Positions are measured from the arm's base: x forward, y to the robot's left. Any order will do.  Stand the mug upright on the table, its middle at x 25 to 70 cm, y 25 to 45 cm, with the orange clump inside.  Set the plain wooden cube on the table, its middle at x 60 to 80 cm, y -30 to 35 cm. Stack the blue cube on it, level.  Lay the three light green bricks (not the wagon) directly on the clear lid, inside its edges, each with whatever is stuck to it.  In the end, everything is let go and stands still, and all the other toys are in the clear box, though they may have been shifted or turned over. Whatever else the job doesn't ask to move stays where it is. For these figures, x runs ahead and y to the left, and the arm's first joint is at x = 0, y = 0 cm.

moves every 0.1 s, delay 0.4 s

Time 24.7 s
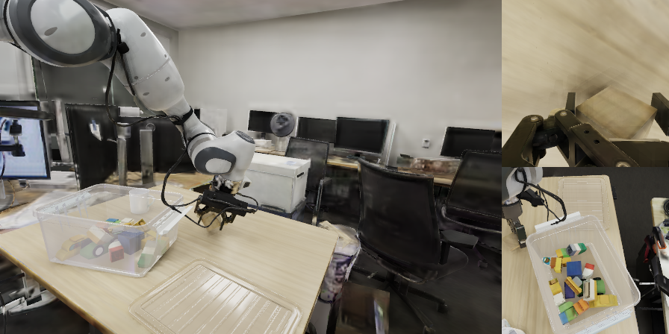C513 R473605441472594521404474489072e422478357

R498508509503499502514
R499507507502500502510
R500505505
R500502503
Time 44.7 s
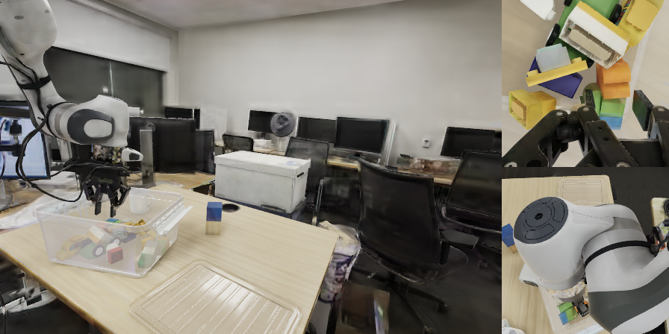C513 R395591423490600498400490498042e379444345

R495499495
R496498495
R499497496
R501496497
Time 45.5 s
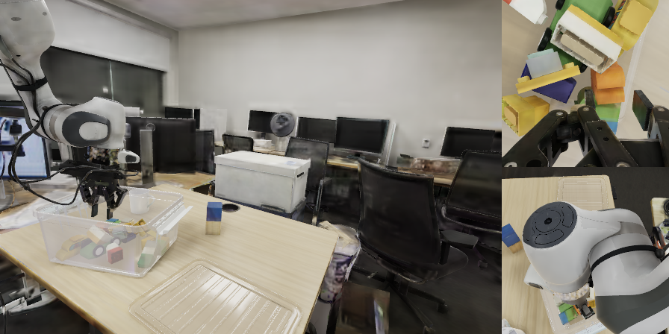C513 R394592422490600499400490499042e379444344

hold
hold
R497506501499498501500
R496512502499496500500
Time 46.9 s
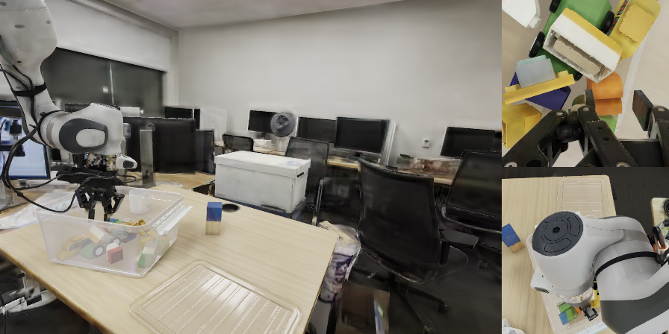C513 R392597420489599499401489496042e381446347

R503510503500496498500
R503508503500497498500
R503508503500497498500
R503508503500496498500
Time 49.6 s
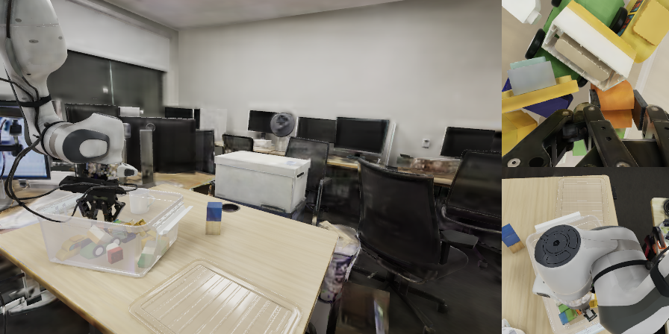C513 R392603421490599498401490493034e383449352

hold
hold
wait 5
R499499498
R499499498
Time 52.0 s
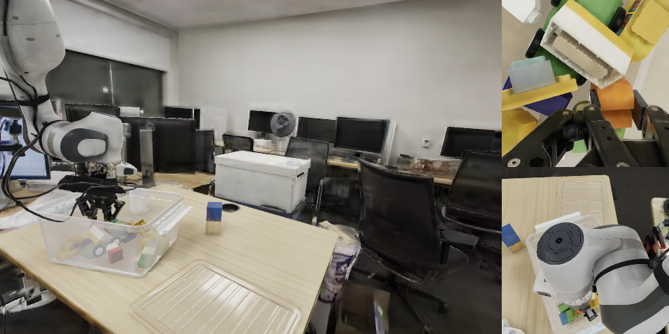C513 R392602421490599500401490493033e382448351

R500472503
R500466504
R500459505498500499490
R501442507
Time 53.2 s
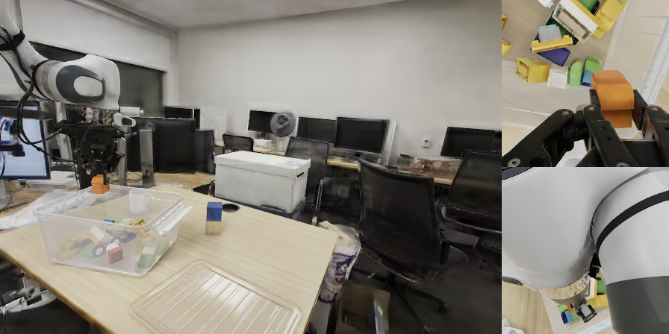C513 R391563427493600501401493491033e370438330

R519559591495502498490
R518563580495502497490
R517561571496502496490
R516549554497502495490
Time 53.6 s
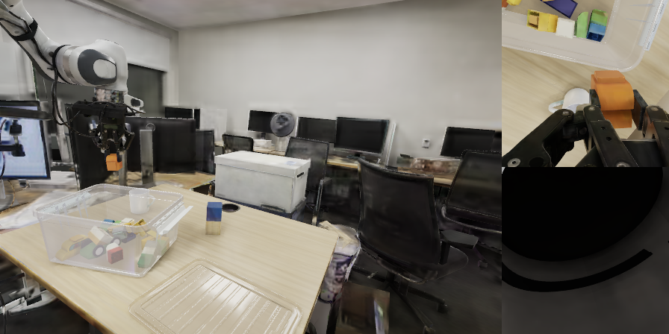C513 R392555448496600504400497491033e374441338

R514538539498502494490
R513523525498502494490
R513513516498502494490
R512507511498502494490
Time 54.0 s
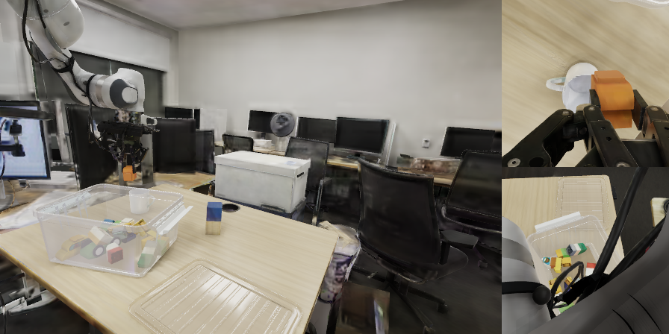C513 R393568466495600502401495491033e382453358

R512507508498502495490
R512508506498502495490
R512509505498502495490
R509509505498502496490
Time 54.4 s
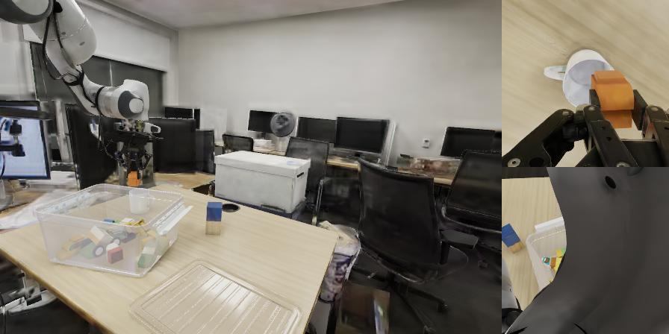C513 R394576474495600502401495491033e384460366

R505508505498501497490
R503505504
R501502502
hold
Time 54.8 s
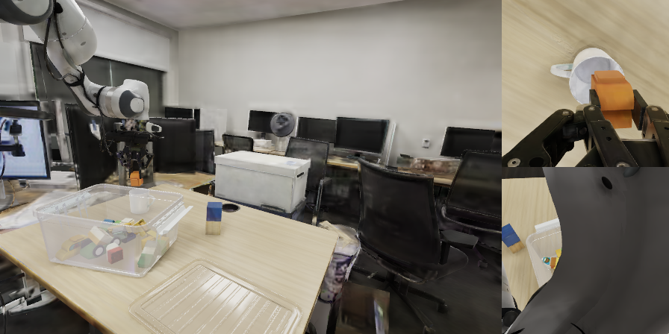C513 R396576475498600502400498492033e384461367

R501497499
R500497498
R500498498
R500498497
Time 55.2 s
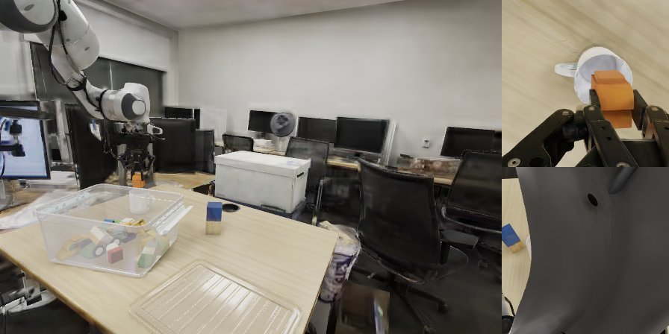C513 R396579476500600500400500493033e384463369

R500498497
R500498497
R500498497
R500498497
R500503500
R501508503
R501513503
R501518503
R501522503
R501524504
R501524505
R501524506
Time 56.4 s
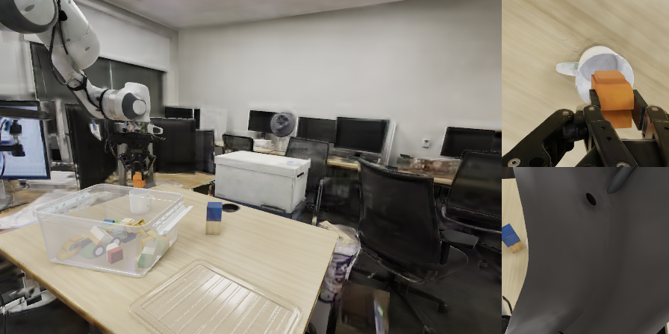C513 R397579476500600500400500493033e384463369

R501523507
R501523507
R501523507
R500522507
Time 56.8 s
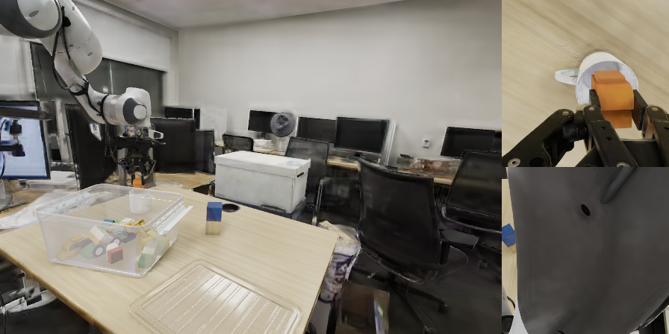C513 R397583475500600498400500493033e385465371

R500522507
R499522507
R498521504
R498521501
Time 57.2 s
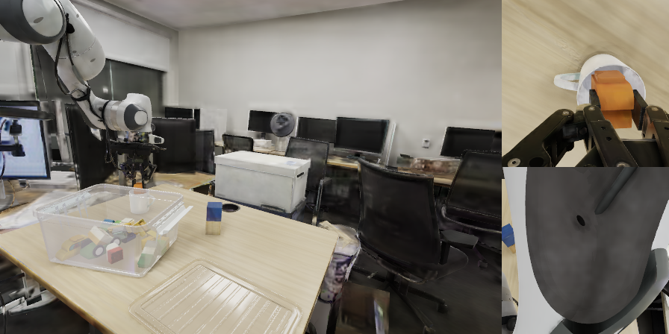C513 R398588475500600498400500493033e386467372

R498517501
R499513501
R499509502
R499507503
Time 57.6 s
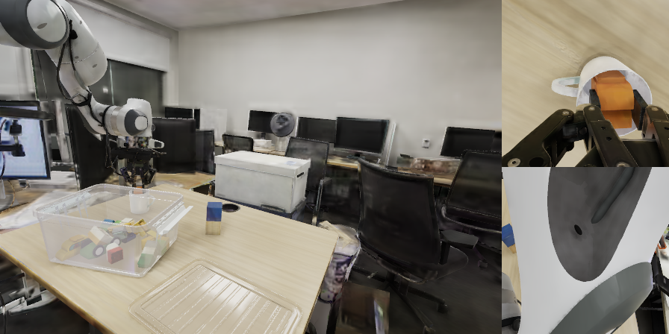C513 R398592475500600498400500493033e386469373

R499507503
R499505502
R499503501
hold
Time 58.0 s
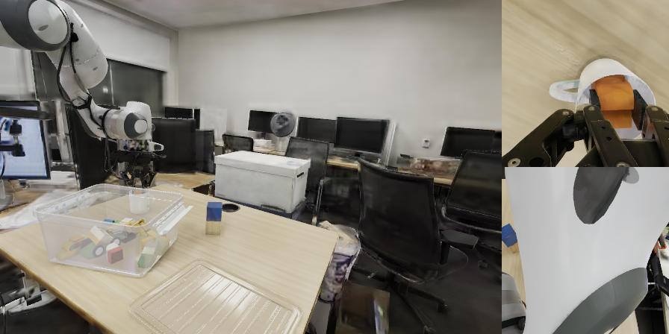C513 R397594475500600499400500493033e386470374

hold
R501499500500500500514
hold
hold
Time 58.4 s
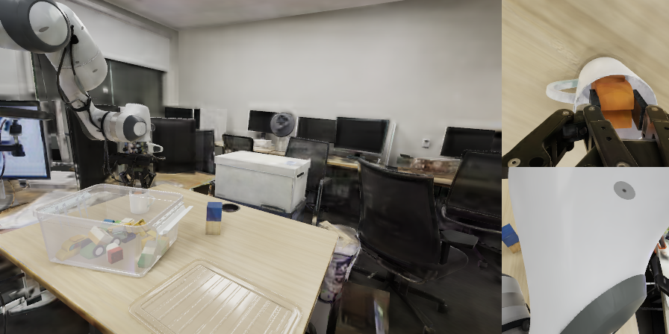C513 R397596475500600500400500493033e386470374

R500499500500500500496
R500499500500500500495
R500499500500500500495
hold
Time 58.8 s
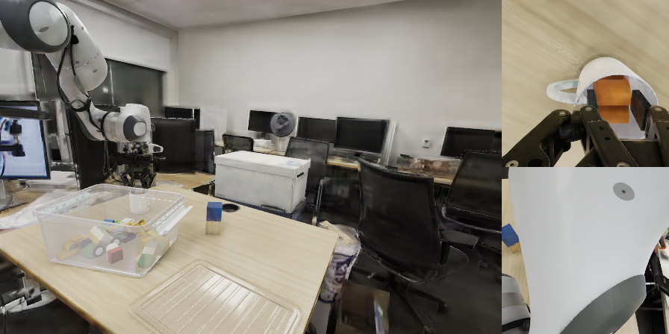C513 R397596475500600500400500493039e386470374

hold
hold
hold
hold
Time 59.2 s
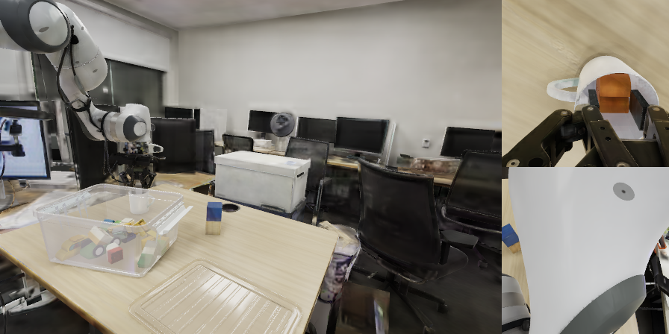C513 R397596475500600500400500493036e386470374

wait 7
R499493497
R499487493
R498482493
R498478492
R497477490
R497477489
R496477485498501502500
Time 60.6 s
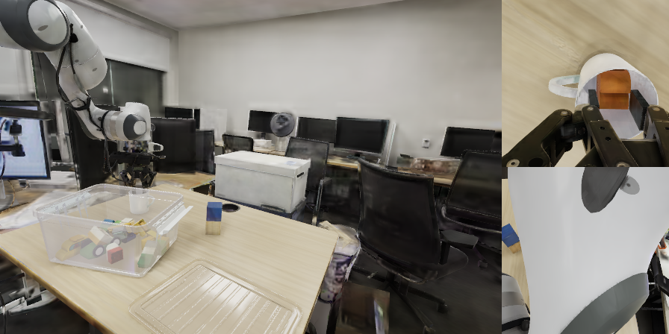C513 R397594476501600501400501493036e386469374

R495477480498502503500
R493469466498504504500
R492462454498506505500
R489452438498508507500
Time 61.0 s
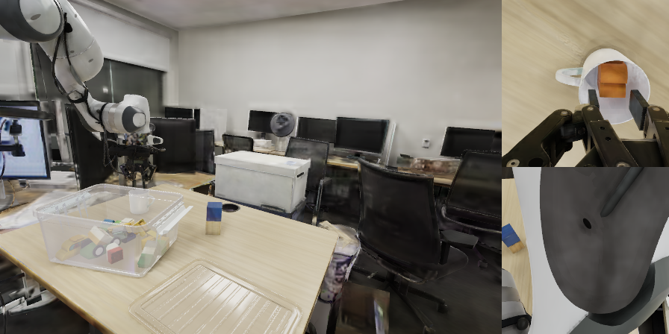C513 R398587476502600502400502492036e385466371

R487445426498509508500
R486452418498509508500
R487461415498509507500
R486484412499508507500
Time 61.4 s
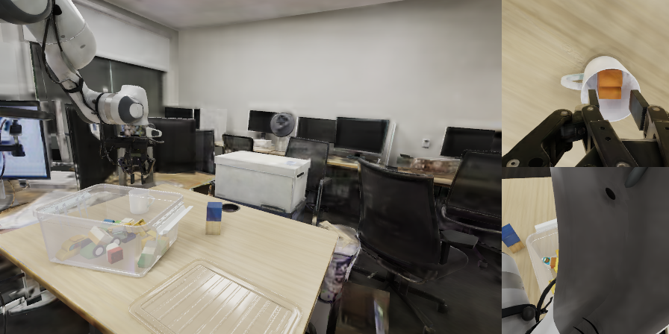C513 R398581472502600502400502495036e383461367

R485502412499508508500
R487527426500507508500
R490544443501507507500
R492554462502506506500
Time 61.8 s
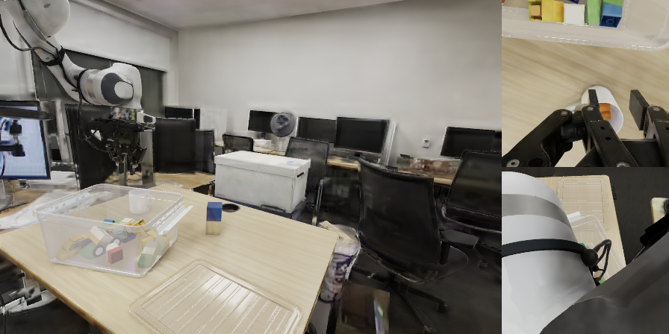C513 R397565451498600500400498506036e379446348

R494558475502506506500
R494548484502505505500
R495539488501503505500
R497524495501502504500
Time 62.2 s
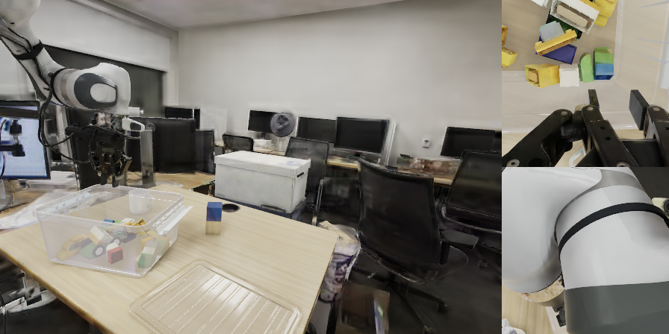C513 R395572430493600498401493514036e374440337

R498512499501501504500
R499505502502501503500
R499502503502500503500
R499501503502500503500
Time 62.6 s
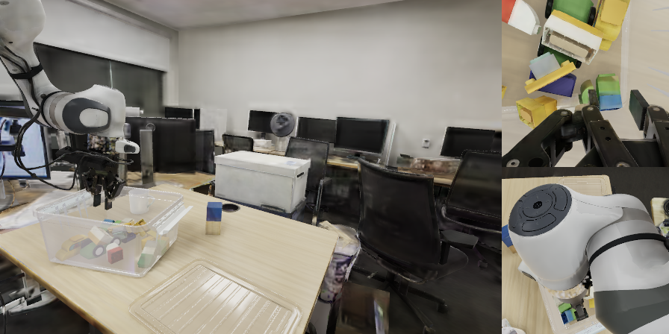C513 R394585423491600499402491519036e376442340

R499501503502500503500
R500502502
R500502502
R499502501
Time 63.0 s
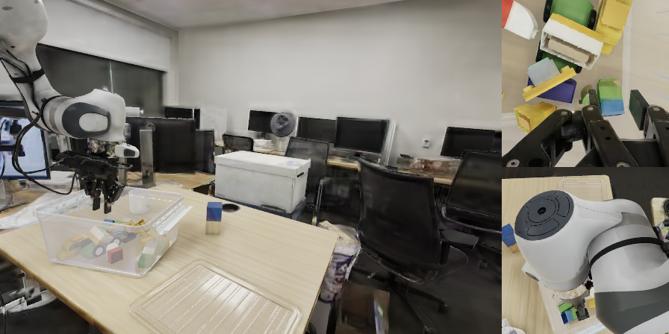C513 R394587422490600498402491519036e377442341

R498502501
R498501501
R498501501
hold
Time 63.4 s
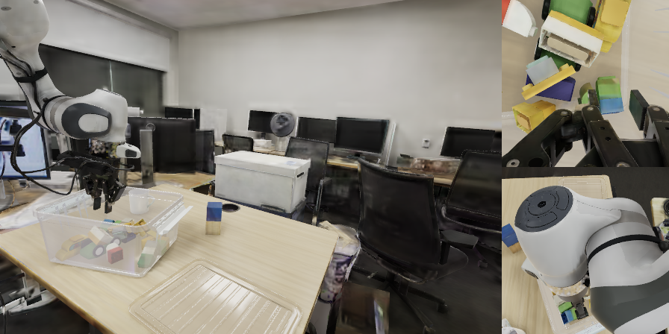C513 R394587422488599500403488519036e377442341

hold
hold
hold
hold
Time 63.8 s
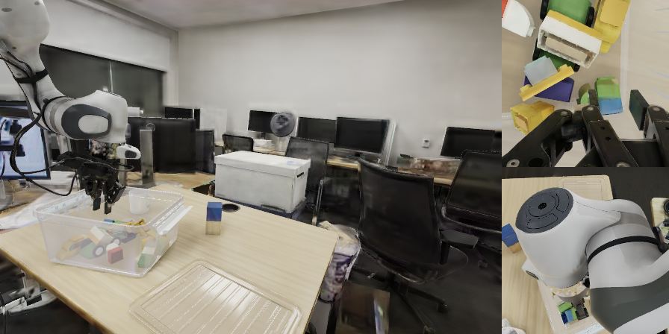C513 R393588423488599500403488519036e378443342

R500507501
R499514502
R497522501
R496527499
R495529498
R495528496
R496523497
R497519497
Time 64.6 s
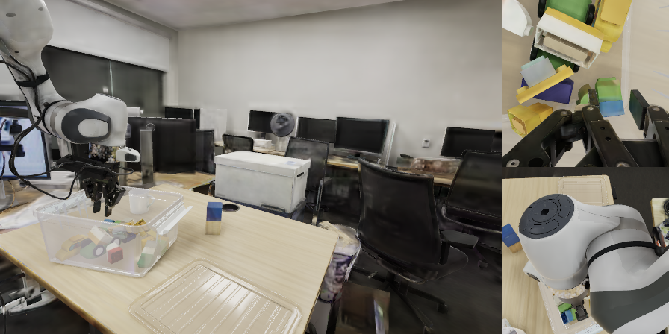C513 R393591423488599501403488519036e379444344

R498516498
R498515499
R499515500500500499506
R499515500500499499506
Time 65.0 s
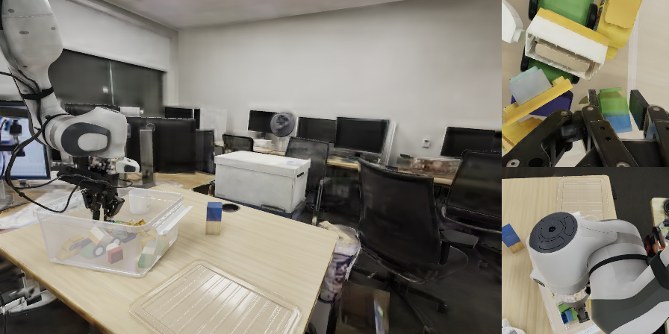C513 R392599422487599500403487520036e382447349

R499514502500499499526
R500512503499499499520
R500509505499499499521
R501507507499499499509
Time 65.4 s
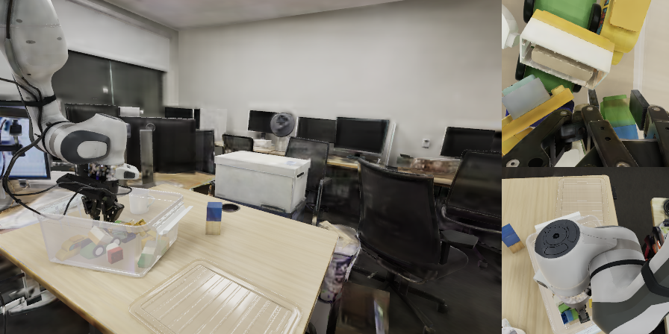C513 R392604422487599501403487521039e383449352

R503505510499499499505
R503504513
R504503516
R504502519
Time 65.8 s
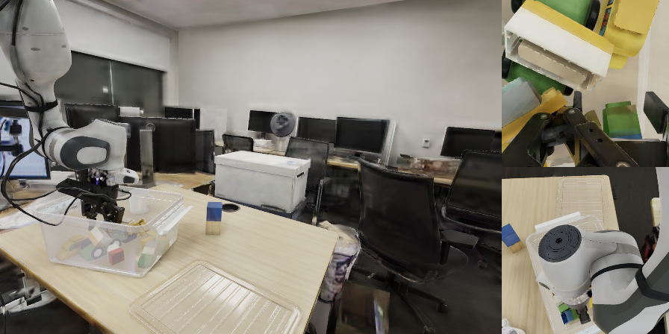C513 R392607422487599501403487521063e384451355

R504502515
R503502509
R502502504497498499500
R502502501497498499500
